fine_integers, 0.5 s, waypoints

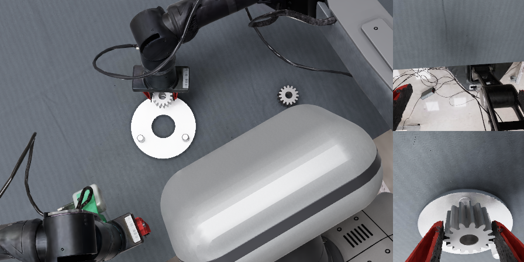R 383 1 49, -18 11 -98, -52 -85 1, 41. L 171 200 188, -12 -6 -99, -11 -99 8, 98. Camera 157 55 1033, 13 -8 -99, -52 -86 0
38315,90,4883,-29583,8327,3180,4144,17126,20009,18794,30622,-1691,-1821,9840

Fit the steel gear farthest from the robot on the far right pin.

38313,52,4426,-29549,8275,3183,0,17126,20009,18794,30622,-1691,-1821,9840
